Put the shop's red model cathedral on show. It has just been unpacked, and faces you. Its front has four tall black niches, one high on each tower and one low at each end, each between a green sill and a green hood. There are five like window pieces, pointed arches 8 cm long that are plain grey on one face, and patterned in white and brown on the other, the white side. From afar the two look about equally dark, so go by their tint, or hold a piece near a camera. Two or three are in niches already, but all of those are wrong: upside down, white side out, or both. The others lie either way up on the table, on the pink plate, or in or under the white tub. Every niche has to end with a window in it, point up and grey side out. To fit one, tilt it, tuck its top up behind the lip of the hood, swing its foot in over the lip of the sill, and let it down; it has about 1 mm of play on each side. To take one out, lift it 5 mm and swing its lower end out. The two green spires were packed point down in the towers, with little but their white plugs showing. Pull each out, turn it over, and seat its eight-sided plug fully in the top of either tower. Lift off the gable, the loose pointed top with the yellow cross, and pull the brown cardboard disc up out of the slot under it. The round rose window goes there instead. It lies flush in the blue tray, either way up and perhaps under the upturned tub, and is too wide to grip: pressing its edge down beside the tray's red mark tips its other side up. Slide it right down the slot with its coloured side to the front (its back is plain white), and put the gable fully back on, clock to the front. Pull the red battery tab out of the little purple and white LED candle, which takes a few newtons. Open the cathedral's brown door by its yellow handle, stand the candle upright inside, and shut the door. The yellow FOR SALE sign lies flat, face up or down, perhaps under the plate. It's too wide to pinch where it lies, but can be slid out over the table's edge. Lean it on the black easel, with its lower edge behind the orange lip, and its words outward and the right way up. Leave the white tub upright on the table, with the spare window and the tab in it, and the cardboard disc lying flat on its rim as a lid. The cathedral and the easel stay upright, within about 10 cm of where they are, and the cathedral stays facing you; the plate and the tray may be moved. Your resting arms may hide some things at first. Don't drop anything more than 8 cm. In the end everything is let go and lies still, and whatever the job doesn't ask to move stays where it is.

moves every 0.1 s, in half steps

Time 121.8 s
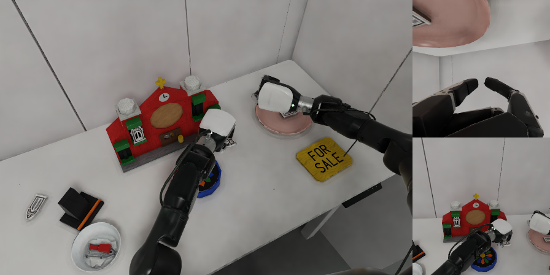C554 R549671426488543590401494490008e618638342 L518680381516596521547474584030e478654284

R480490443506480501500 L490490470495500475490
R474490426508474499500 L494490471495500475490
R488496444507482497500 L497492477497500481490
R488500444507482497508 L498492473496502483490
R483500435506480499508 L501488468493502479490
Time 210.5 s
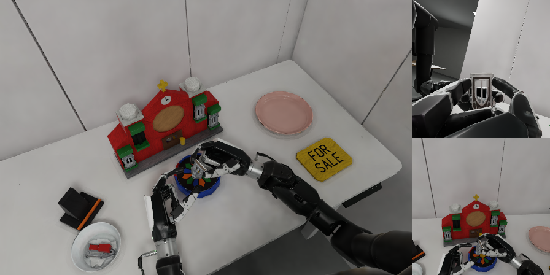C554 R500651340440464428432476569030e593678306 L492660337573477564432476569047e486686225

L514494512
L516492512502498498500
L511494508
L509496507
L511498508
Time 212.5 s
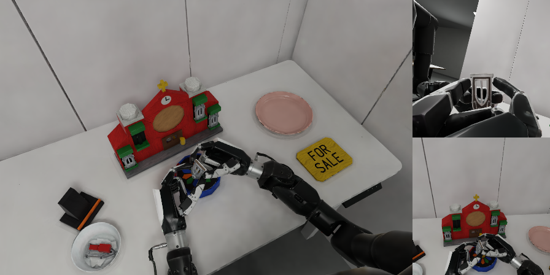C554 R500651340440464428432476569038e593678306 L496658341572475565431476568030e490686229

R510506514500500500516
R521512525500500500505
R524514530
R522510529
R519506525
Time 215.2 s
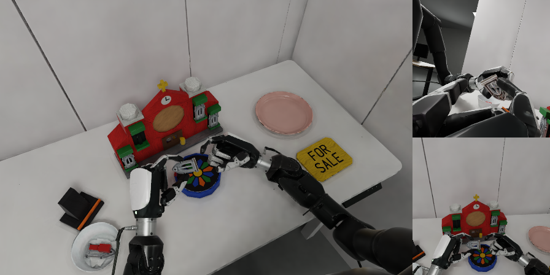C554 R507655349440464429432477569045e594677309 L487660346572530563469433567030e464677235

L478502511500504542490
L478502511500504544490
L476500511502504545490
L476500511502504543490
L476502511502504543490
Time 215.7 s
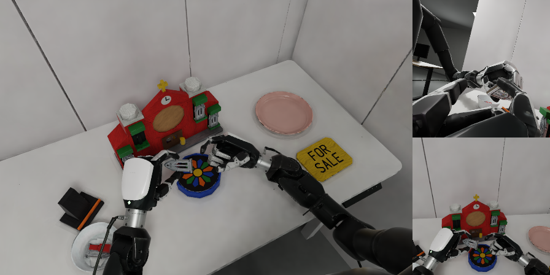C554 R507655349440464429432477569045e594677309 L483661348558553562496426567030e454670238

L476502511502504543490
L476502511502504543490
L476502511502504545490
L476502511502504545490e453452516
L476500511502504543490e453450516
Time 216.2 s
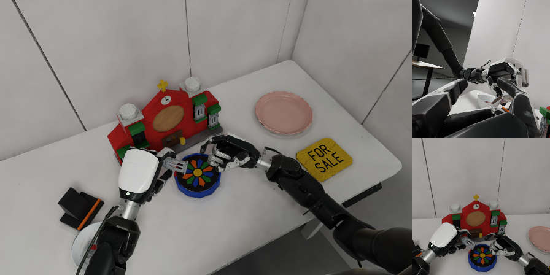C554 R507655349440464429432477569045e594677309 L479663350539570560525429566030e445663241

L472500512502504543490
L470496514504502543490
L472498512504504543490
L474498511502504543490
L474500512502504543490
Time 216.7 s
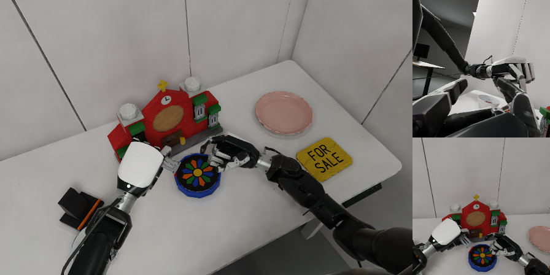C554 R507655349440464429432477569045e594677309 L474663353514577562551441563030e439654245

L474500512502504543490e469448518
L476500513502504543490e469446518
L472498512502504543490
L472494514504504543490
L472494514504504543490
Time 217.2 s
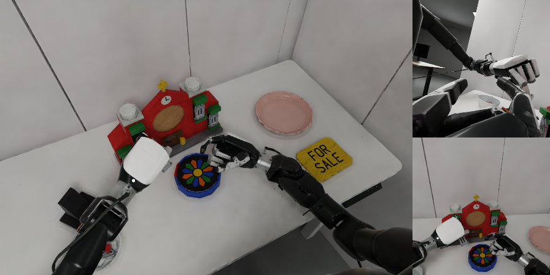C554 R507655349440464429432477569045e594677309 L470664355489576564571461559030e434644249

L476498513502504543490
L476500513500504540490
L478498515502504541490e487454522
L477498517502504543490e486452524
L479496517502504543490
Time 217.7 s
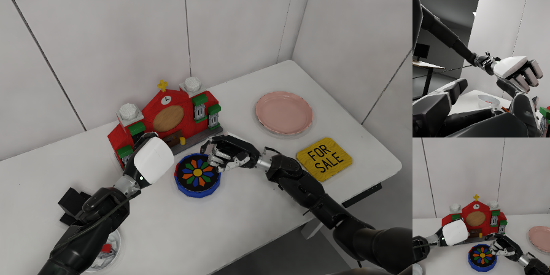C554 R507655349440464429432477569045e594677309 L466666358467568565582487555030e431636254

L483490522504504541490
L487492520502504527490
L489494521501502510490
L489496519
L494498517e502480516
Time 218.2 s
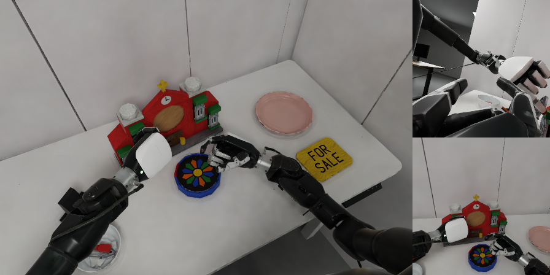C554 R507655349440464429432477569045e594677309 L462665362457562566584499555030e431632257

L496498516e500478516
L494496517
L494492513
L499494508
L503496505
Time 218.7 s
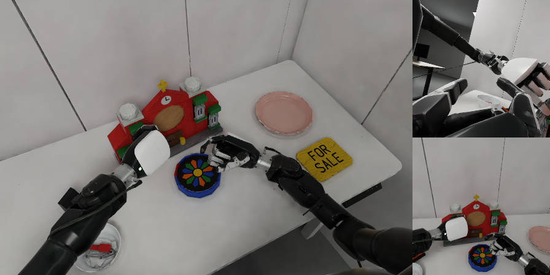C554 R507655349440464429432477569045e594677309 L460665364457562566584501554030e431630260

L504498503
hold
hold
hold
L494498511
L487498518
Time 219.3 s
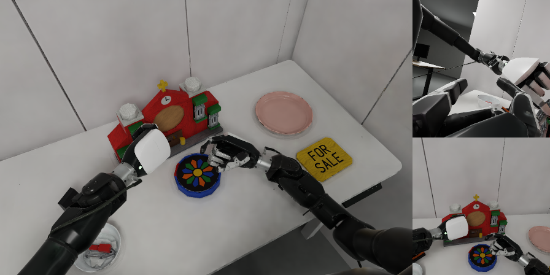C554 R507655349440464429432477569046e594677309 L460665366458561567584499554030e432629261

L482498524
L484498526
L488488516503498505490
L491478509505498505490
L492478501509500507490e492482497
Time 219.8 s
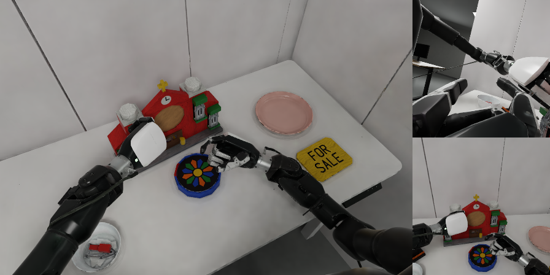C554 R507655349440464429432477569046e594677309 L458663369457560567584500554030e433628263

L490478501511500508490e493484495
L490490503518500515490
L489500507527500520490
L493510505533500521490
L495514505534500519490
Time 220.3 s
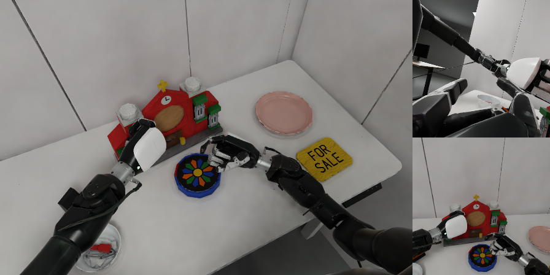C554 R507655349440464429432477569046e594677309 L456660371450536579585501553030e433631262

L498522502517498508490
L496528499e515542492
L494520499498498500518e509530491
L492512499498496498518
L492510499498498500512
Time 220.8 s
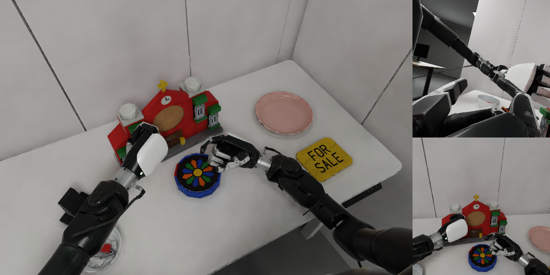C554 R507655349440464429432477569046e594677309 L456662372449530581585499553035e436637261

L496504497
L496506497
L496506497
L499512494496498499515
L502516488492498497515
L516510500494500497509
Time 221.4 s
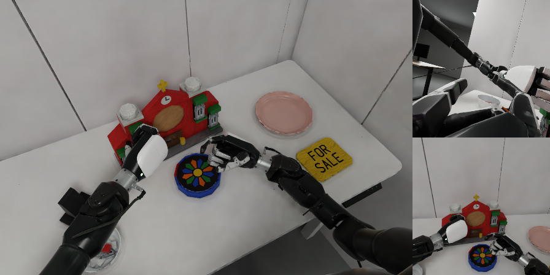C554 R507655349440464429432477569046e594677309 L456664371449533579584500554046e436638261

L532502515
L513496506
L501494494e499512490
L499494476e492514473
L505498466
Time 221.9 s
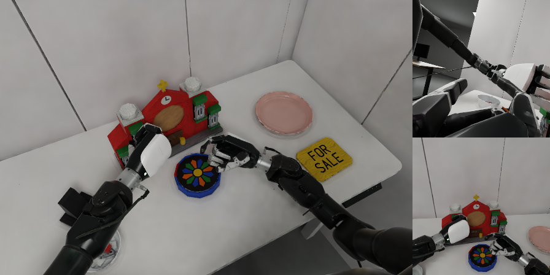C554 R507655349440464429432477569046e594677309 L459663371449533580584500554047e436639260

L515502464
L512504469
L508502475
L505500480
L505500482
